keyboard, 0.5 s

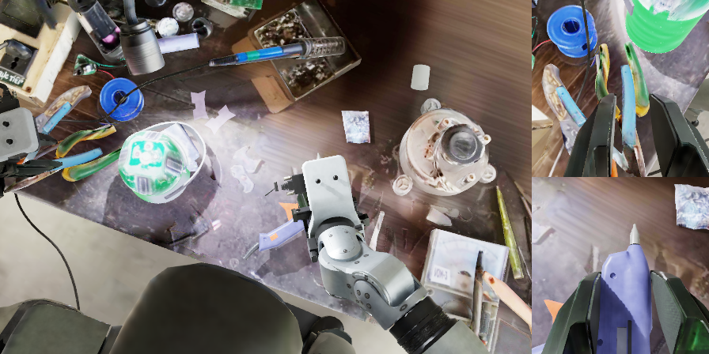R 70 982 137, -11 77 63, 98 0 18, 33. L -265 939 172, 66 74 12, 23 -4 -97, 23. Camera 1017, 0 99 15, 100 0 0

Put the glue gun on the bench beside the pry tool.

R> d14 f5 s3 e7 x33 L> d2 r10 w1 e1 l1 x1
